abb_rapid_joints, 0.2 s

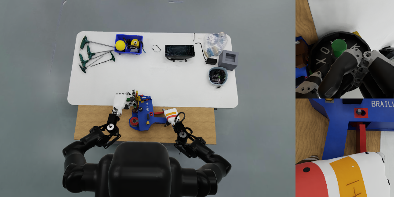R joints 12 -21 33 89 -127 0 -29, 344 -129 25, -1 51 -86, 99 15 8, 92, tips -41 99 188, -34 205 195, -46 125 145, -65 132 133, -87 137 128. L joints -21 11 -29 -76 126 23 37, 444 100 96, 40 -59 -70, 90 13 41, 48, tips 35 97 196, 38 179 208, 41 119 149, 61 124 139, 84 127 136. Camera 79 -25 1306, 29 1 -96, 4 -100 0
T_ROB_R: MoveAbsJ [12.3,-20.8,33.0,88.5,-126.5,-0.5,-28.7], vmax, fine, tool0;
T_ROB_R: g_MoveTo 92.0;
T_ROB_R: Set_thumb [-40.7,99.1,188.5];
T_ROB_R: Set_index [-34.1,205.4,194.5];
T_ROB_R: Set_middle [-46.5,125.5,144.7];
T_ROB_R: Set_ring [-65.0,131.6,132.7];
T_ROB_R: Set_little [-87.2,136.7,128.1];
T_ROB_L: MoveAbsJ [-20.7,11.2,-29.2,-76.0,126.0,23.4,37.5], vmax, fine, tool0;
T_ROB_L: g_MoveTo 48.3;
T_ROB_L: Set_thumb [35.1,97.3,196.1];
T_ROB_L: Set_index [37.9,178.5,207.8];
T_ROB_L: Set_middle [41.2,118.9,149.1];
T_ROB_L: Set_ring [61.3,124.0,139.2];
T_ROB_L: Set_little [84.3,126.8,136.3];

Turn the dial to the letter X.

T_ROB_R: g_MoveTo 96.0;
T_ROB_R: Set_thumb [-40.7,99.5,188.5];
T_ROB_R: Set_index [-34.2,205.1,194.7];
T_ROB_R: Set_little [-87.3,136.7,128.2];
T_ROB_L: MoveAbsJ [-20.7,9.2,-28.9,-72.5,126.1,24.8,36.1], vmax, fine, tool0;
T_ROB_L: g_MoveTo 54.0;
T_ROB_L: Set_thumb [35.2,97.7,196.2];
T_ROB_L: Set_index [37.9,178.1,207.8];
T_ROB_L: Set_middle [41.1,119.0,148.9];
